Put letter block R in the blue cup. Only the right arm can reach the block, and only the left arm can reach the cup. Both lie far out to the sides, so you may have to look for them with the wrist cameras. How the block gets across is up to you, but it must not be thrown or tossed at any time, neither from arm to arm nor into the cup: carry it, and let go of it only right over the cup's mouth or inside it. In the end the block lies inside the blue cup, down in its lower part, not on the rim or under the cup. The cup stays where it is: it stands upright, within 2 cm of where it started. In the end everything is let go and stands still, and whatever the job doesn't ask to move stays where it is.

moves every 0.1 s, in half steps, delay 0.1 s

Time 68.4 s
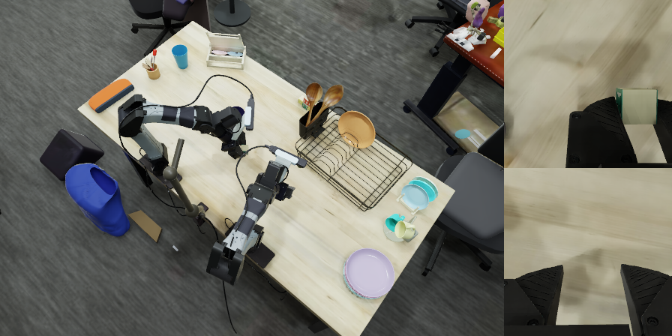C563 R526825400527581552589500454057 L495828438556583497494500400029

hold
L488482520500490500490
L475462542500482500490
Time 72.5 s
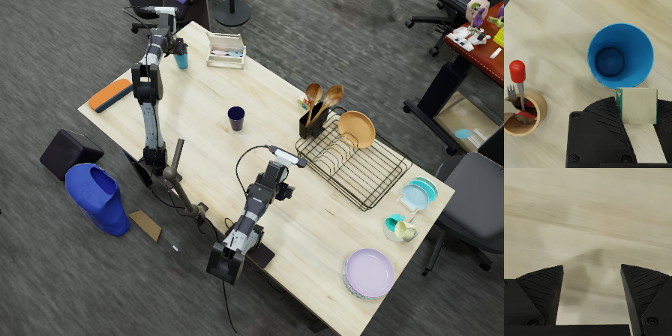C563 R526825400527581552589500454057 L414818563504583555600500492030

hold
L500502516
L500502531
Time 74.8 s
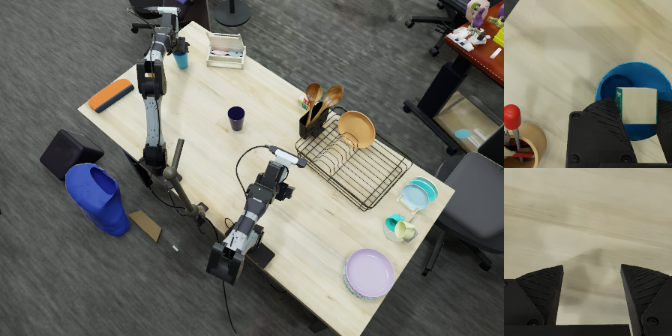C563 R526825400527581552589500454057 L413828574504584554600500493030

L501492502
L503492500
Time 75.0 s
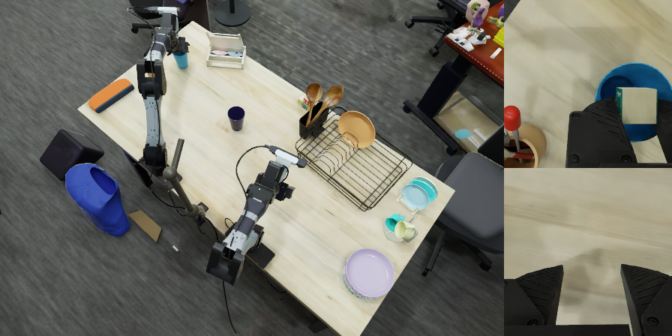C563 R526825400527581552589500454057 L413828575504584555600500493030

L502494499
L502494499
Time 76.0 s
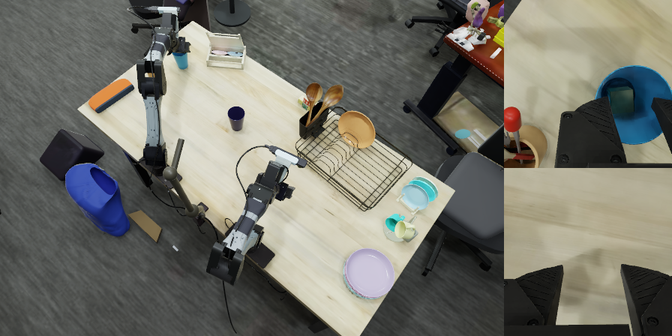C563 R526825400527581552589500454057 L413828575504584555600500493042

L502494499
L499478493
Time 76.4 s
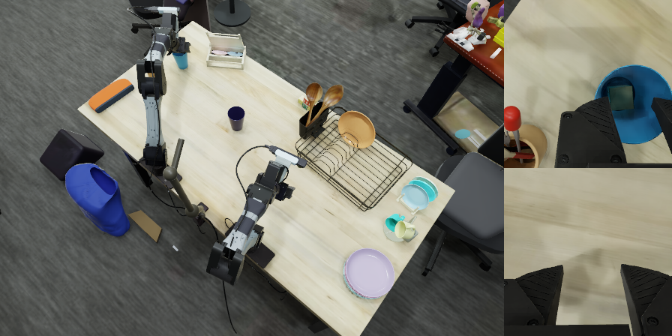C563 R526825400527581552589500454057 L413828574504584554600500493042

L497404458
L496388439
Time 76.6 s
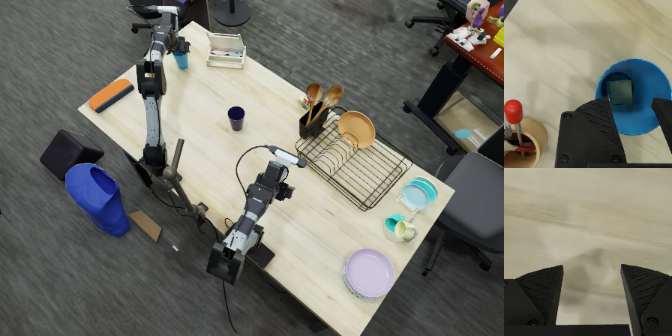C563 R526825400527581552589500454057 L413825572504585553600500493042

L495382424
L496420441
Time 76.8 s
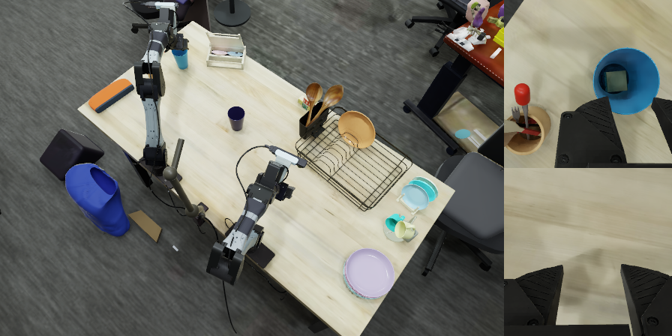C563 R526825400527581552589500454057 L413815569504583555600500492042

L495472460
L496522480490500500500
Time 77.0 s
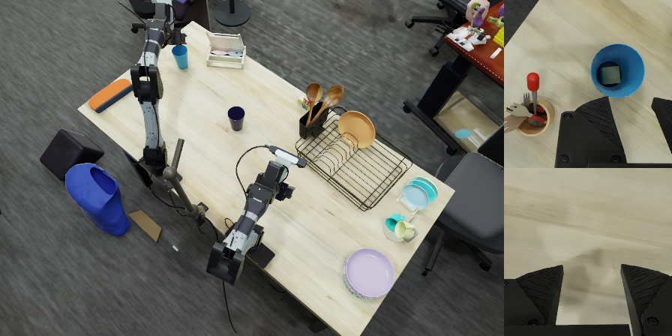C563 R526825400527581552589500454057 L413803565504580560600501492042

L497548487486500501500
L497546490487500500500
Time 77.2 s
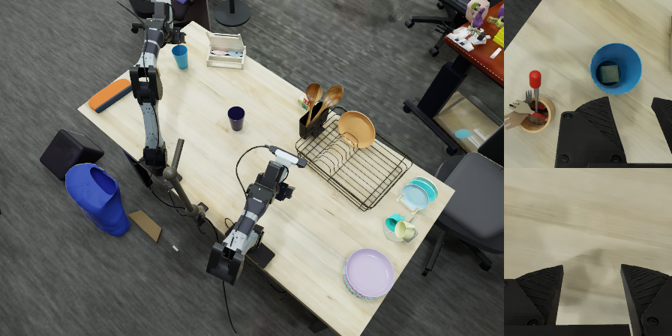C563 R526825400527581552589500454057 L412802564504580559600501492042

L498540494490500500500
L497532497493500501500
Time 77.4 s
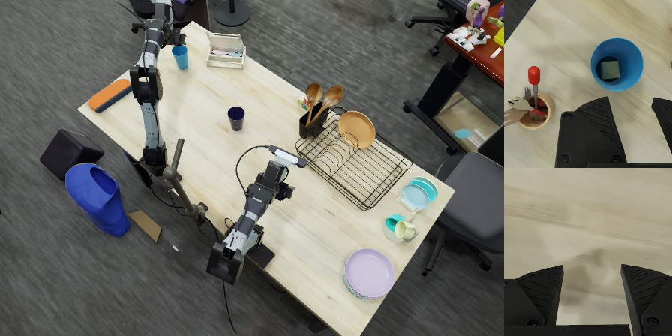C563 R526825400527581552589500454057 L412804563504581558600501492042

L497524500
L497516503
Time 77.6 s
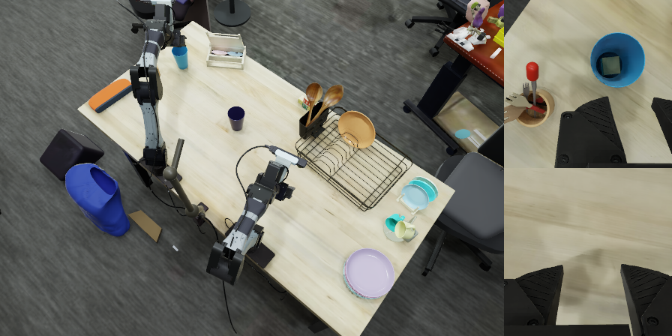C563 R526825400527581552589500454057 L412806562504582556600501492042

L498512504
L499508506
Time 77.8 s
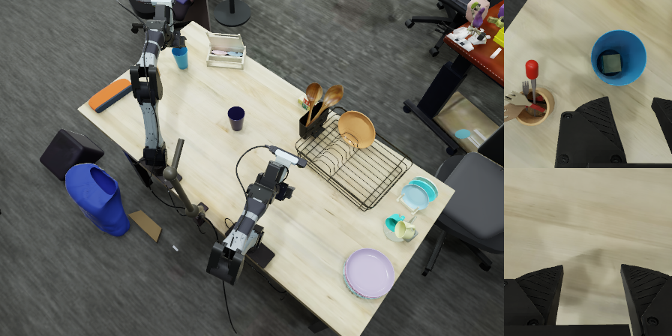C563 R526825400527581552589500454057 L412807562504583556600501492042

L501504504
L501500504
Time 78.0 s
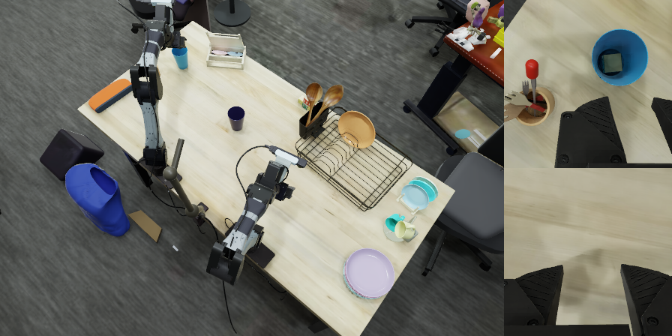C563 R526825400527581552589500454057 L412808562504583555600501492042

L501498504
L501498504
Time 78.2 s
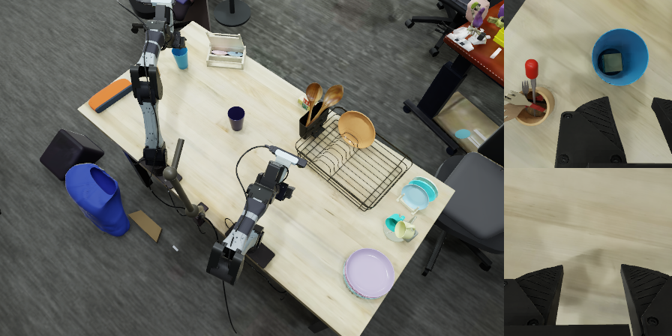C563 R526825400527581552589500454057 L412808562504583555600501492042

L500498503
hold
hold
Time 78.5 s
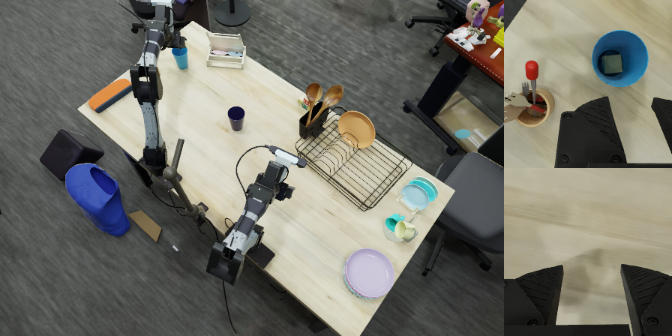C563 R526825400527581552589500454057 L412808562504583555600501492042

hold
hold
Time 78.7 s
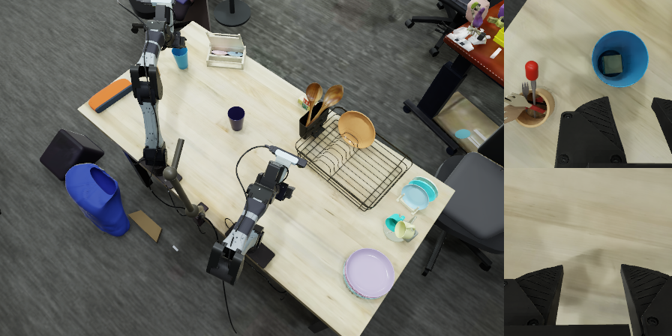C563 R526825400527581552589500454057 L412808562504583556600501492042

hold
hold
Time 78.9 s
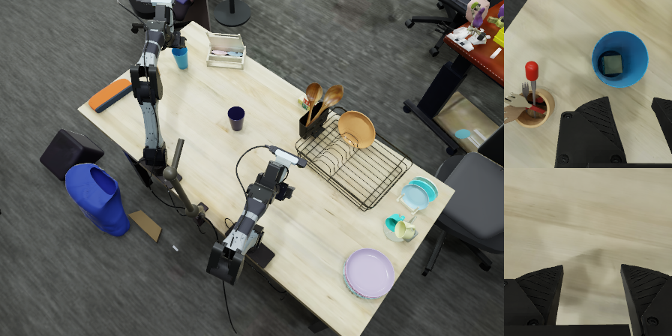C563 R526825400527581552589500454057 L412808563504583556600501492042

hold
hold
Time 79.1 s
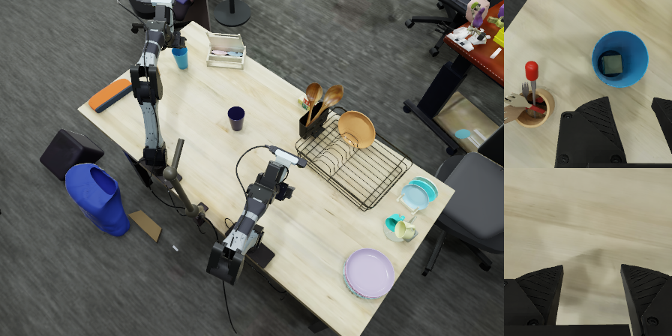C563 R526825400527581552589500454057 L412808562504583556600501492042

hold
hold
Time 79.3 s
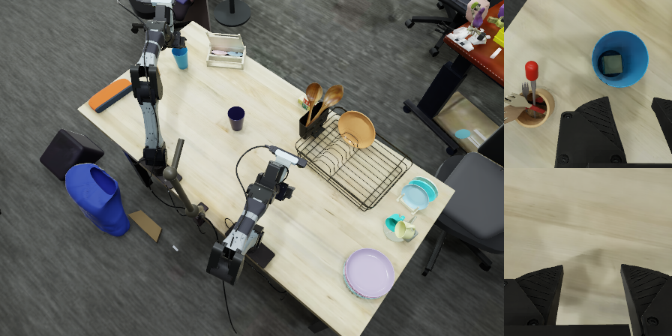C563 R526825400527581552589500454057 L412808562504583556600501492042

hold
hold
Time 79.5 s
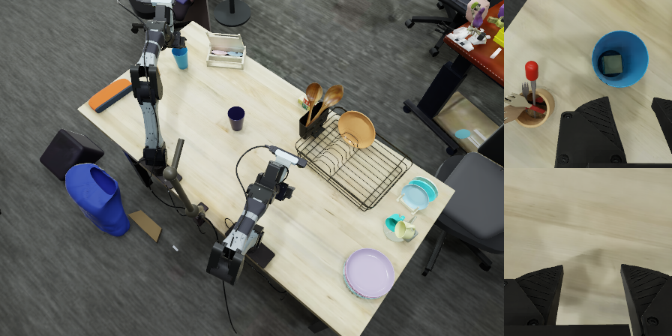C563 R526825400527581552589500454057 L412808562504583556600501492042

hold
hold
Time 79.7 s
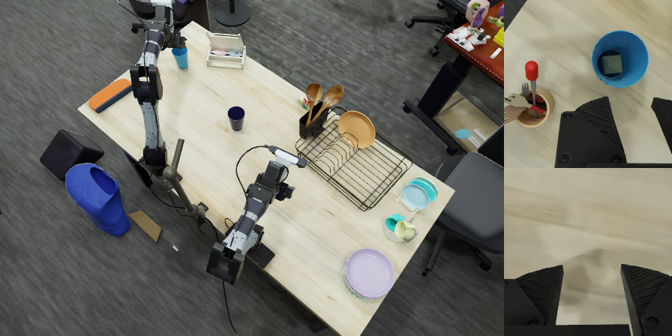C563 R526825400527581552589500454057 L412808562504583556600501492042

done
